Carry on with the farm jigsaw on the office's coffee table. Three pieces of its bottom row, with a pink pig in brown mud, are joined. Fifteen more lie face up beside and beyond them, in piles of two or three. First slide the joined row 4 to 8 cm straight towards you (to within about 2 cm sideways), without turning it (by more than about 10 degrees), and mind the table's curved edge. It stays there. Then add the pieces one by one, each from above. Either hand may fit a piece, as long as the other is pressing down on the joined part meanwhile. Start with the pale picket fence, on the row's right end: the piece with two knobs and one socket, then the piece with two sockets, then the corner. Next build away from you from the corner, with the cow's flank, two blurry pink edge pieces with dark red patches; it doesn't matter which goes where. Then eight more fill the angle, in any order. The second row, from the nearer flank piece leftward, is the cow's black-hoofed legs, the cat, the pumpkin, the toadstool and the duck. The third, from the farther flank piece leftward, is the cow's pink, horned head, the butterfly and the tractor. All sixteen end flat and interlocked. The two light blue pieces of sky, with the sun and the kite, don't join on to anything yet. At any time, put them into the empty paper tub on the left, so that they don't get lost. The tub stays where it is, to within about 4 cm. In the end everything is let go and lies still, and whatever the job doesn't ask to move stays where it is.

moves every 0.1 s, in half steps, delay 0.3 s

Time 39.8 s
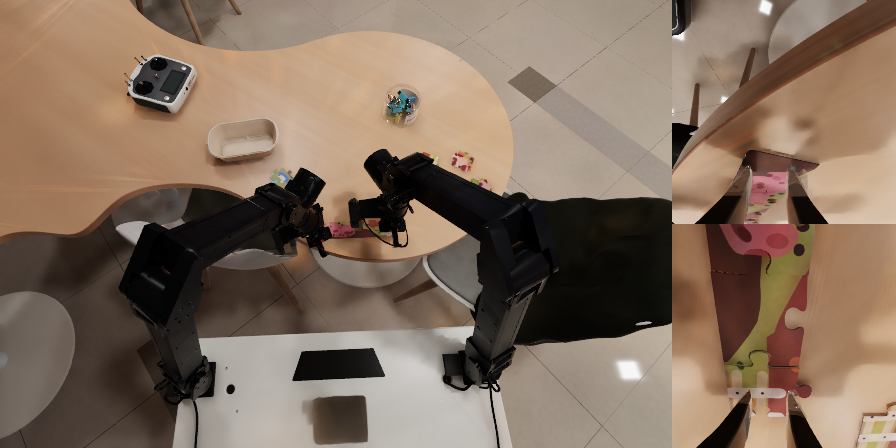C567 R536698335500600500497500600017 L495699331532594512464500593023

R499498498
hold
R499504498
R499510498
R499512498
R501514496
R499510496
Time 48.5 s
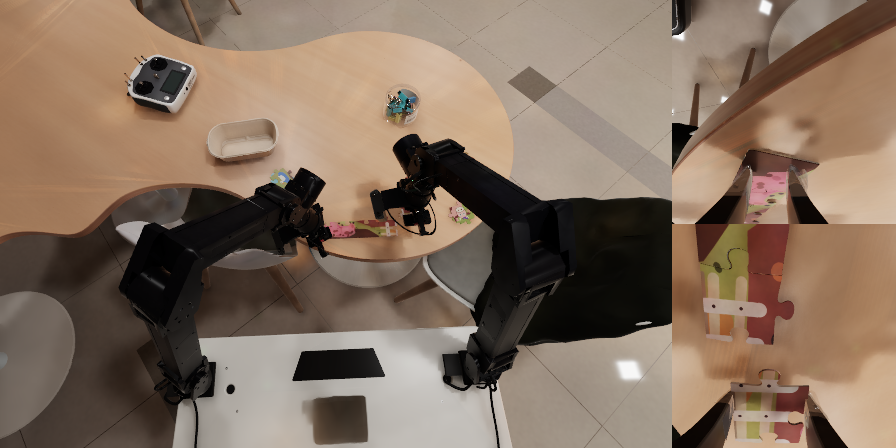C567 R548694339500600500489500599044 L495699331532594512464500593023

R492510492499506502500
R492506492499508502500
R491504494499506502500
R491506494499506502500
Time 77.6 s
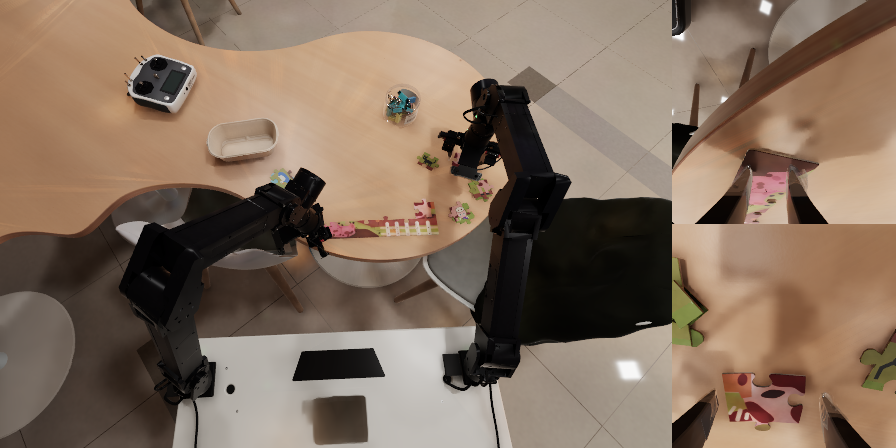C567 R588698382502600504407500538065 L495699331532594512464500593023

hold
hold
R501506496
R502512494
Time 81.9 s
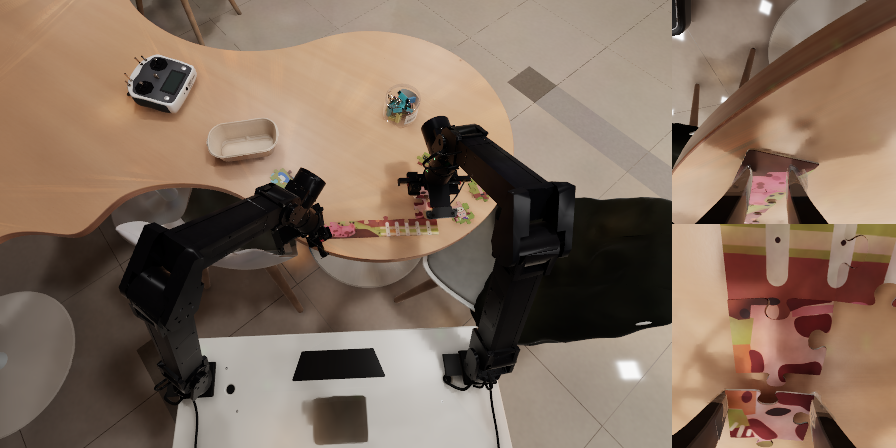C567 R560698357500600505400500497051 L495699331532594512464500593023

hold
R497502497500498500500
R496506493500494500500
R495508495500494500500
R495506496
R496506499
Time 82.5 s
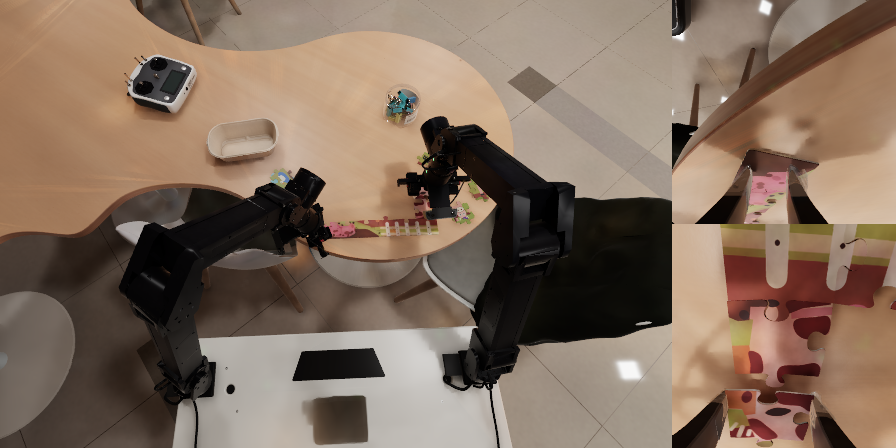C567 R559698356500600505400501495051 L495699331532594512464500593023

R497504497
hold
hold
hold
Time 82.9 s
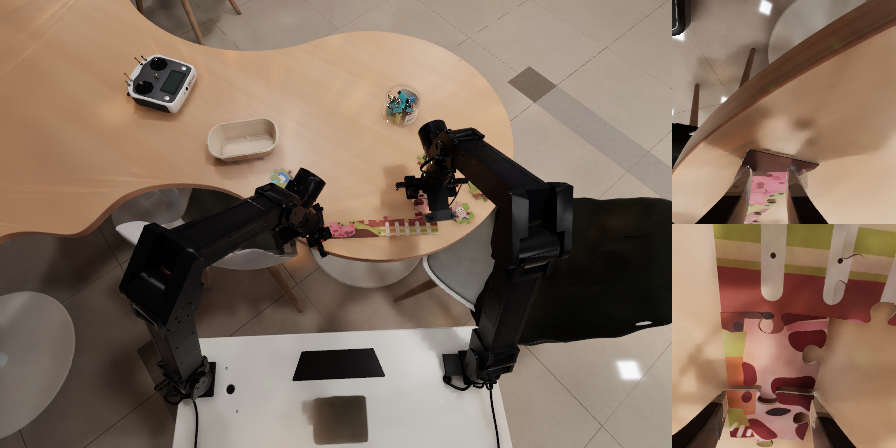C567 R559699355500600505400501493051 L495699331532594512464500593023

hold
R500500500500500500514
R500500500500500500511
R500500500500500500506
hold
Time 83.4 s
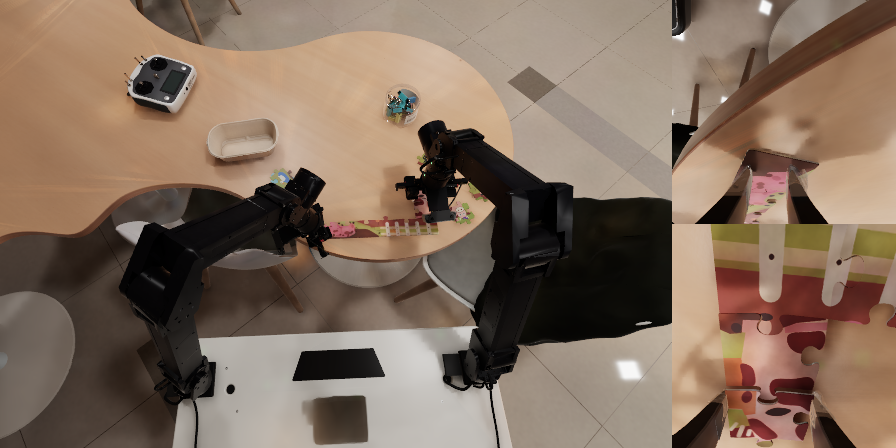C567 R558699355500600505400501493055 L495699331532594512464500593023

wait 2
R500492500500500500495
R500482500500500500495
R516474511498510499500
R533472523498518501500
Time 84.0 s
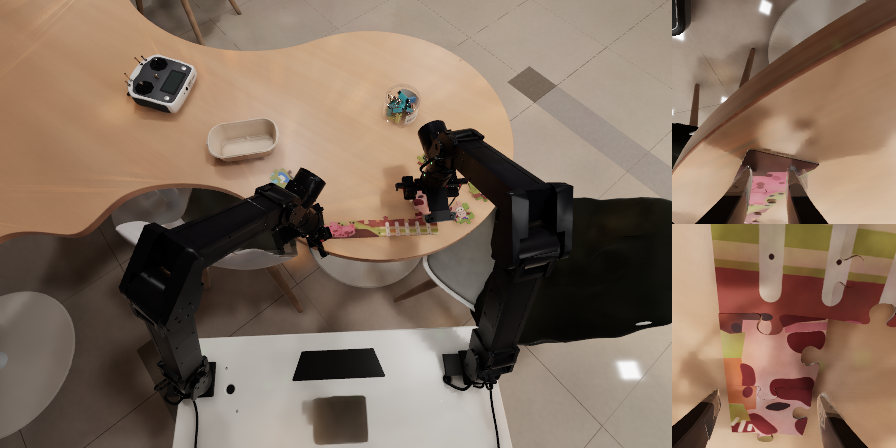C567 R558699355500600505400501493059 L495699331532594512464500593023

R576476539493540502500
R609484548489556503500
R611496532489566503500
R594504513491566502500
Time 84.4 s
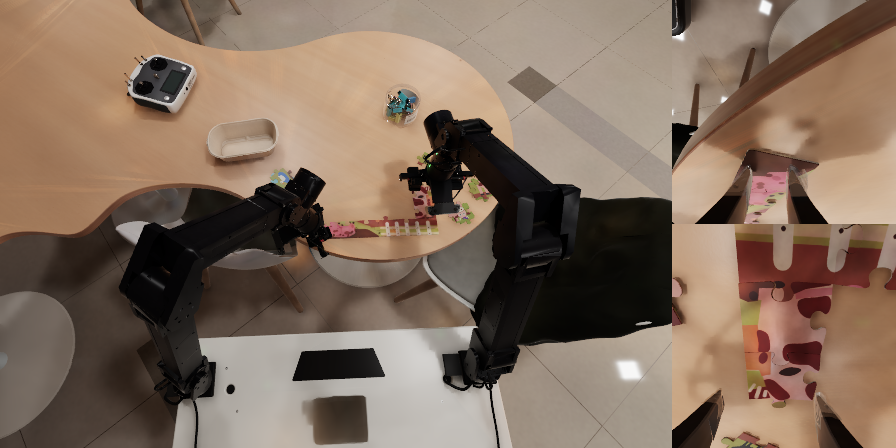C567 R564693361500600506400500504057 L495699331532594512464500593023

R569514496491566502500
R558518491495566503500
R542518489497568503500
R530518489499568504500
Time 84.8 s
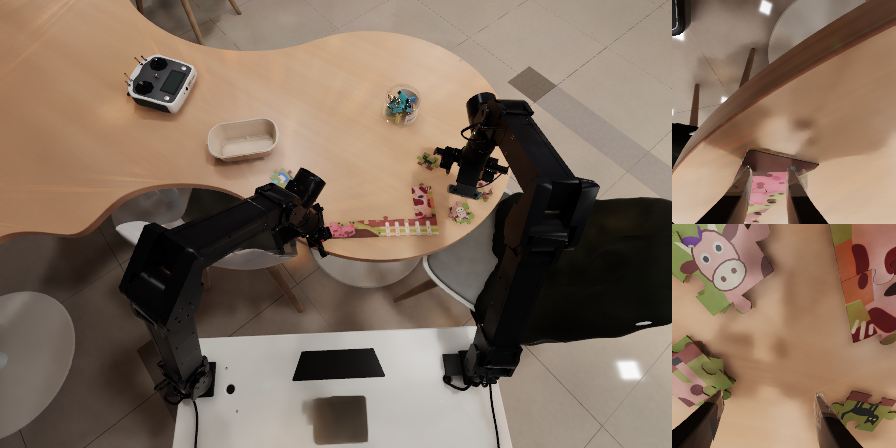C567 R586693365501600501413501549057 L495699331532594512464500593023

R514514493499568504500
R505508495501568504500
R502506494501566502500
R502506494501564502500
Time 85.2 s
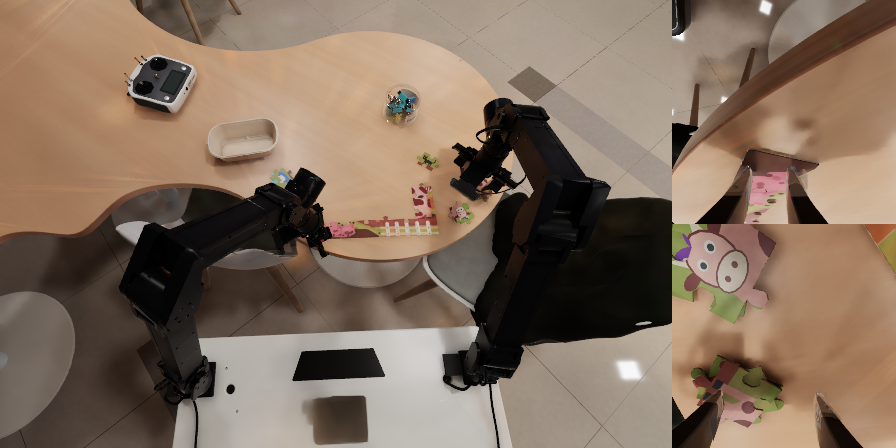C567 R592696363501600499436501577057 L495699331532594512464500593023

R503504497501548502500
R505504497501534502500
R502502499501518502500
R502500501499508502500
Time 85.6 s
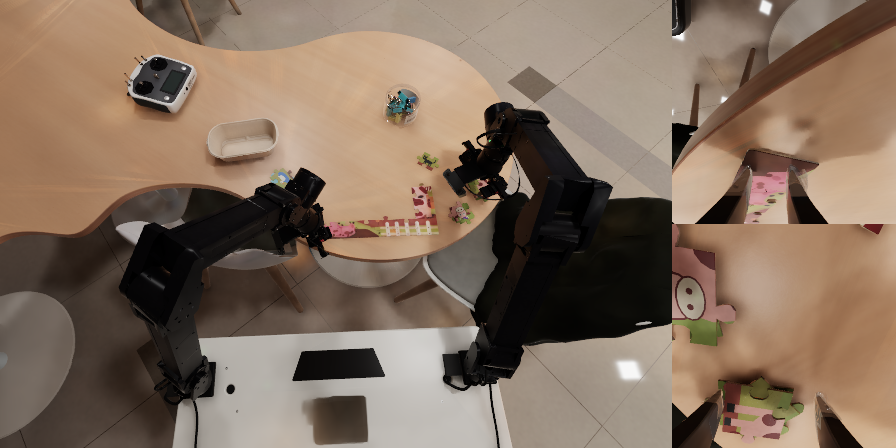C567 R592697362501600499468501595057 L495699331532594512464500593023

hold
hold
hold
hold
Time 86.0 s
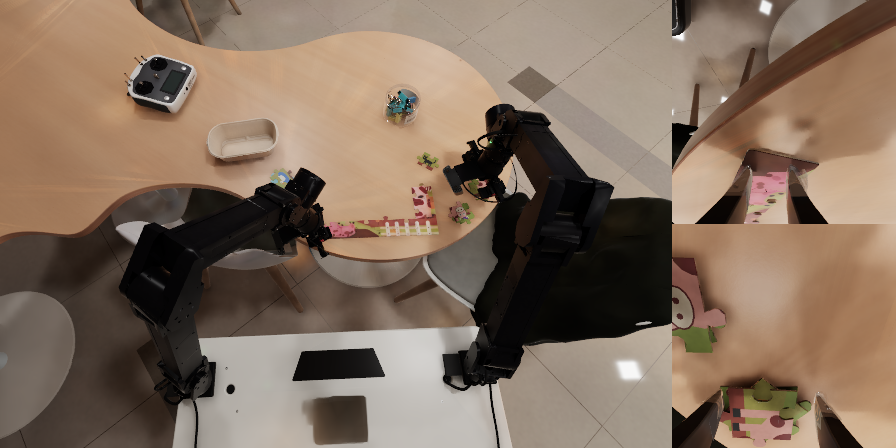C567 R593697362501600500475500597057 L495699331532594512464500593023

R503504497
R505510495
R505510495499502502500
R504510499
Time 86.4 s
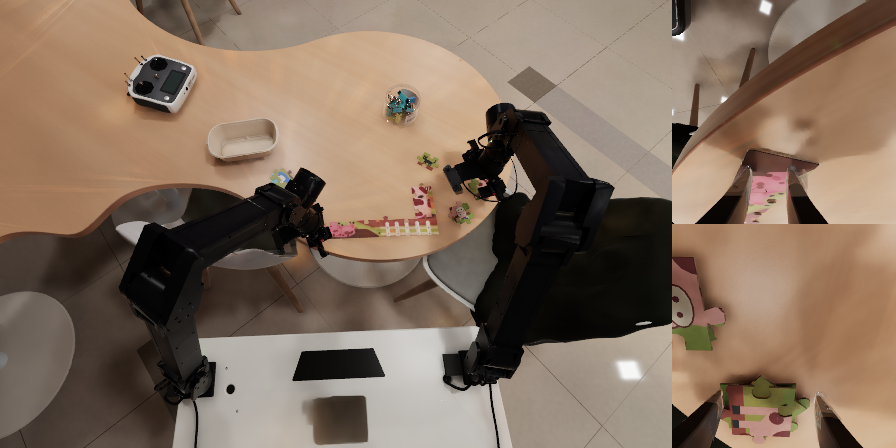C567 R593697362501600500475500597057 L495699331532594512464500593023

R504510499
R502508499
R502508499
R500504500
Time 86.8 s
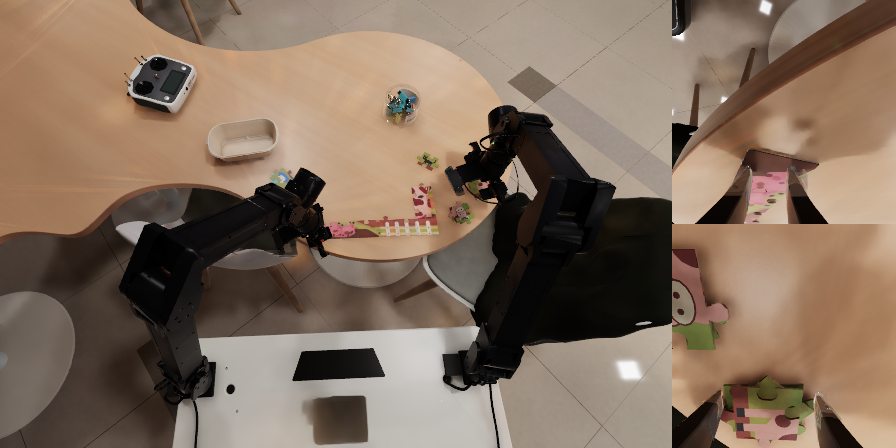C567 R595699361500600499477501597057 L495699331532594512464500593023

hold
hold
hold
R500504500
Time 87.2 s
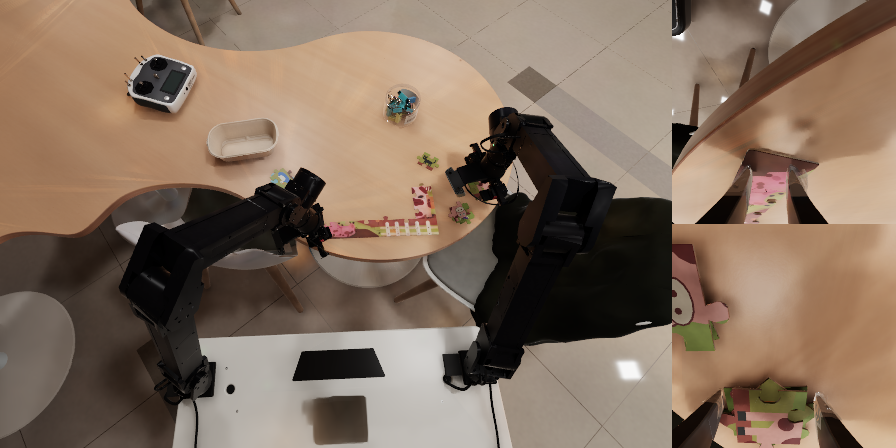C567 R595699361500600499477501597057 L495699331532594512464500593023

hold
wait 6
R500502500500502500481
R500502500500502500481
R500500500500502500489
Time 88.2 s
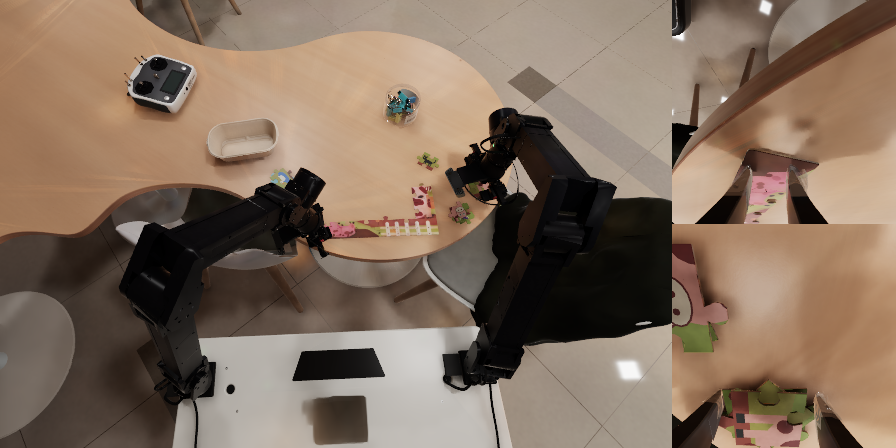C567 R595699361500600500476500597057 L495699331532594512464500593023

R500500500500500500494
R501500498500500500494
R501500498500502500494
R500490500500500500504
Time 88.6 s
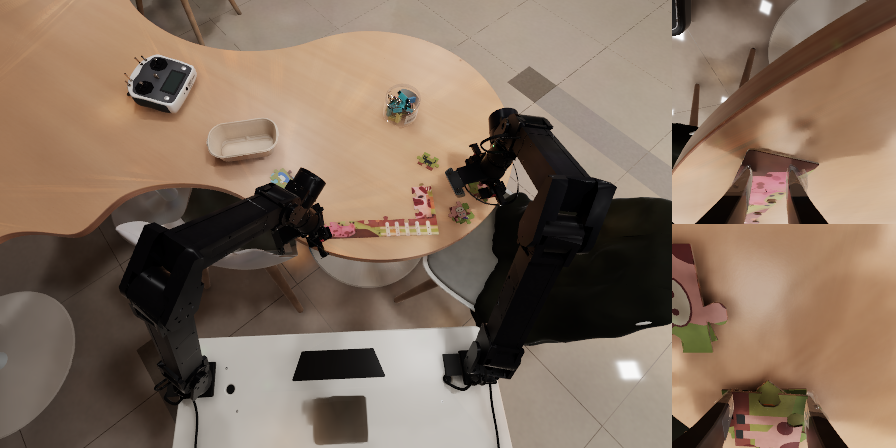C567 R595699361500600500476500597044 L495699331532594512464500593023

R500478500
R478472498500502500500
R457470499
R408468496500504500500
R372468490500508500500
R357476478500510500500
R363486471500512500500
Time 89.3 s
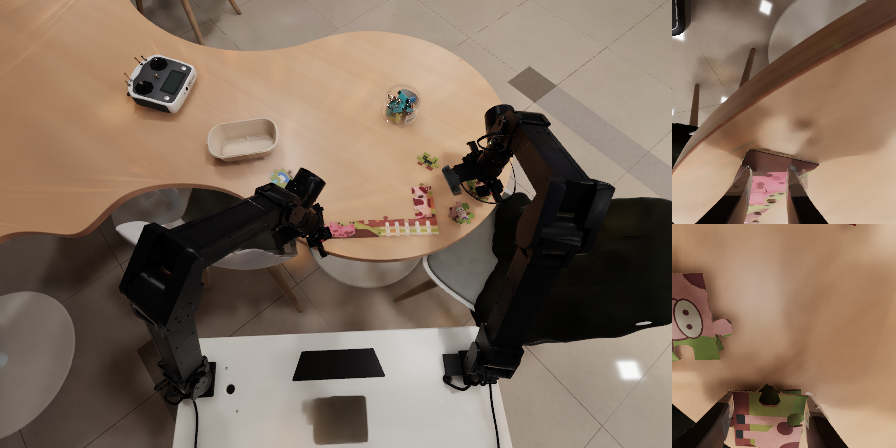C567 R587696360500600499478501598044 L495699331532594512464500593023

R382496470500512500500
R393500475502512499500
R415504479502514499500
R429506481502512499500
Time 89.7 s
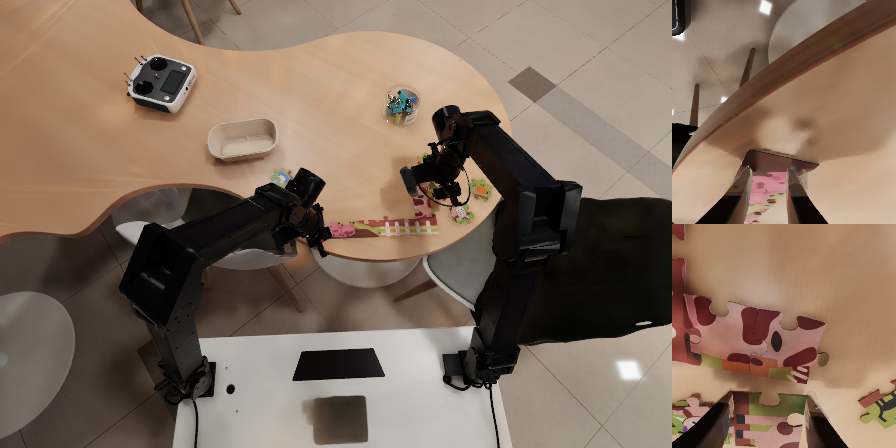C567 R560694355499600498482502598044 L495699331532594512464500593023

R455508484502512499500
R470508488504512499500
R485504494504510499500
R492500498504510499500
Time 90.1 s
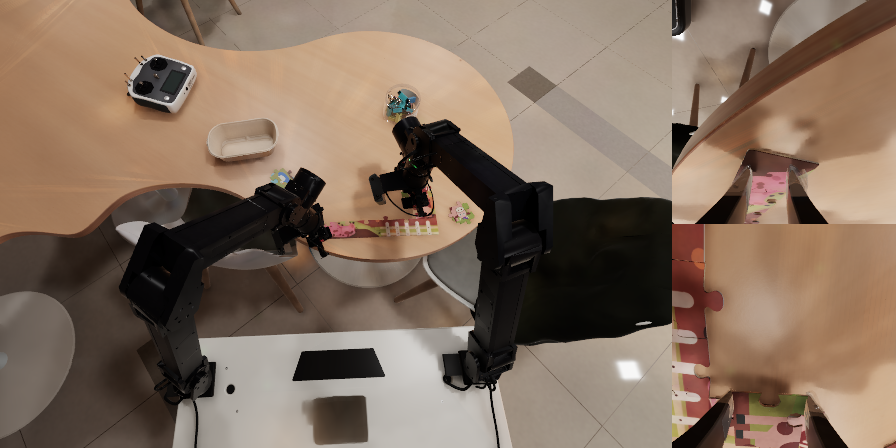C567 R546696350499600497488502599044 L495699331532594512464500593023

R496498499504508499500
R497498497502508499500
R496498499504506499500
R496498499
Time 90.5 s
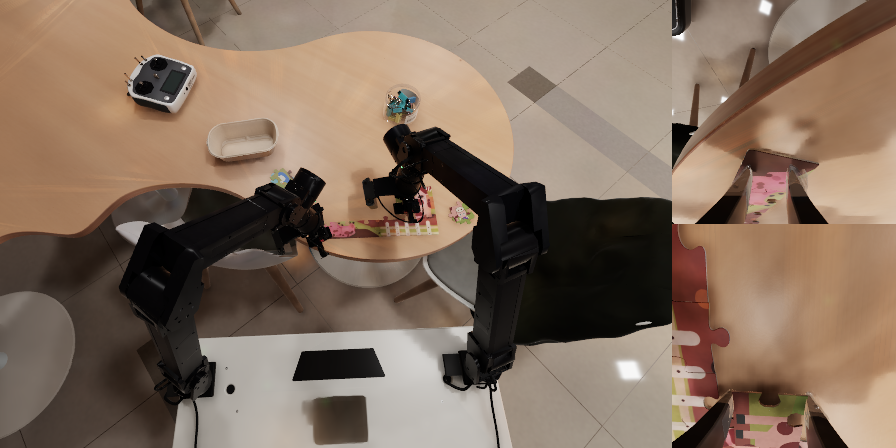C567 R544698348500600498494502600044 L495699331532594512464500593023

R498496501
R497492503
R499492504
R499492502
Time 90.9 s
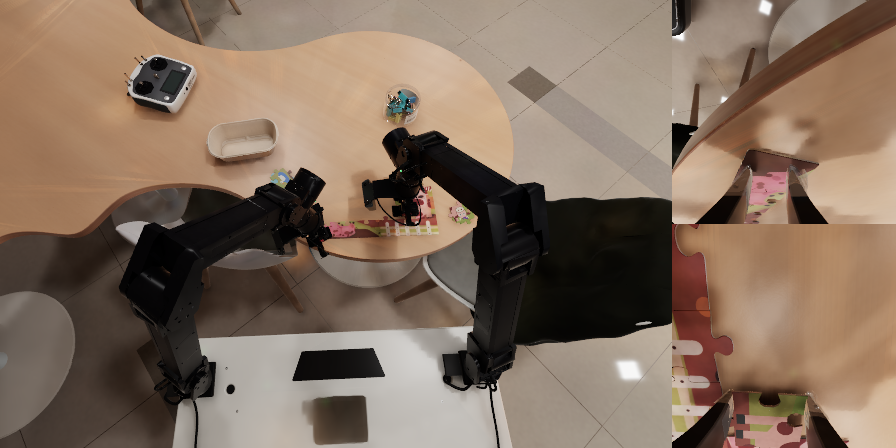C567 R544699347500600498497502600044 L495699331532594512464500593023

R499494502
hold
hold
hold
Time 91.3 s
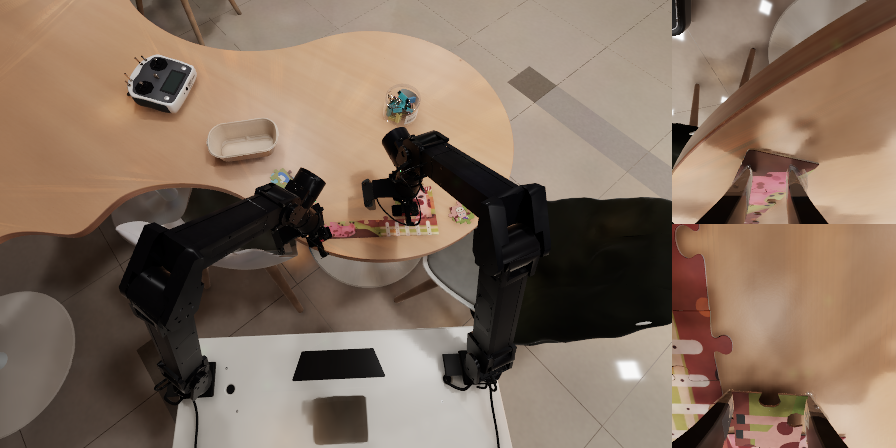C567 R543698348500600499497501600044 L495699331532594512464500593023

R499502496
R501506490500498500500
R500506492
R499504496
R497504495
R500504494
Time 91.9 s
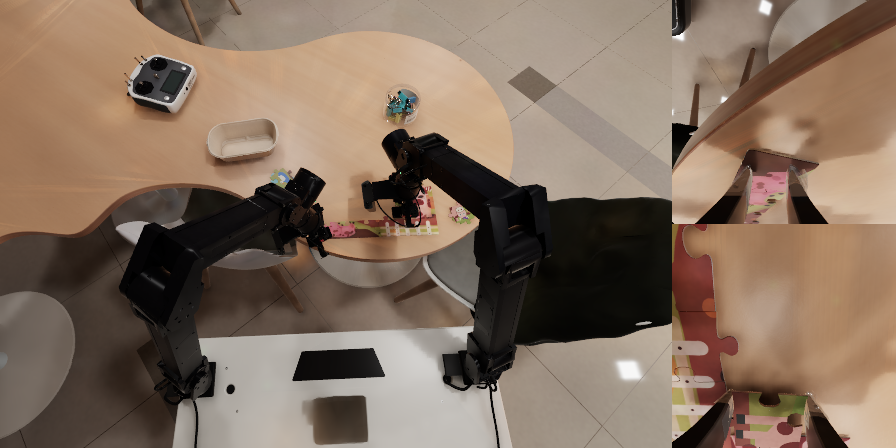C567 R544699346500600499496501600044 L495699331532594512464500593023

R499504496
hold
hold
hold
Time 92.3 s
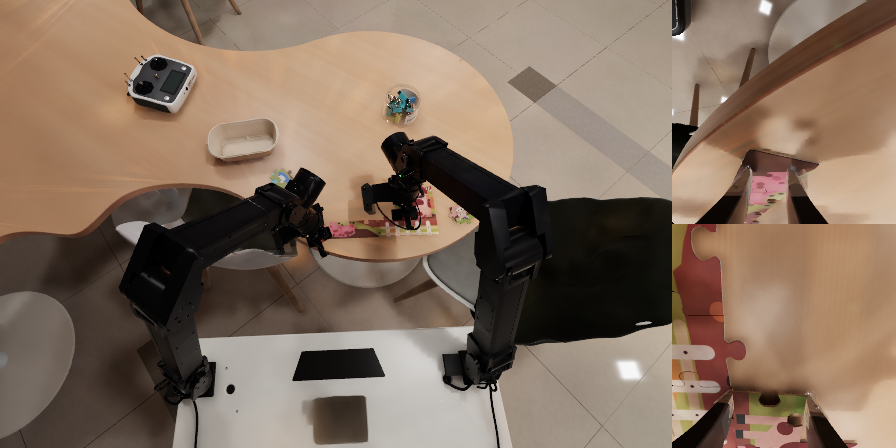C567 R543699345500600500496500600044 L495699331532594512464500593023

hold
R501500498500498500500
hold
hold
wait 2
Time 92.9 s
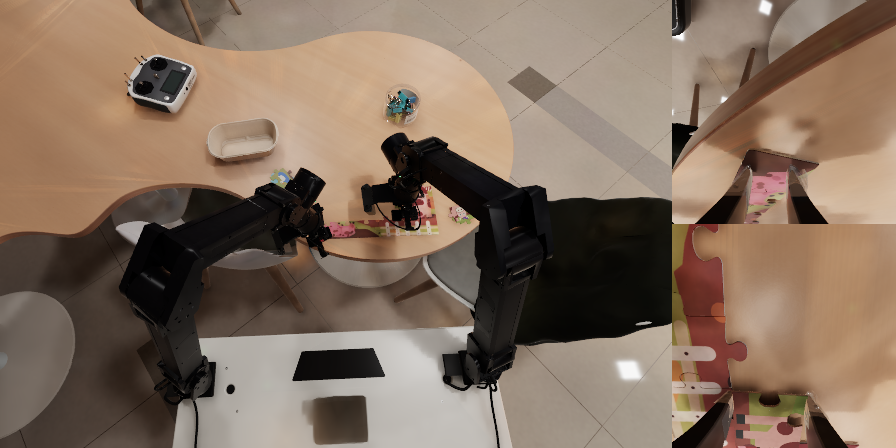C567 R543699345500600500496500600044 L495699331532594512464500593023

hold
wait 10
R500500500500500500514
R500500500500500500509
R500500500500500500505
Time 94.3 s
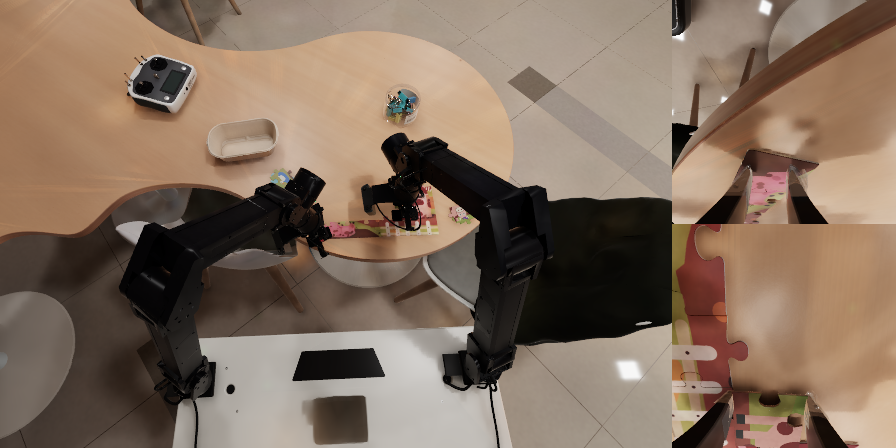C567 R543699345500600500495500600046 L495699331532594512464500593023

hold
hold
hold
R500490500
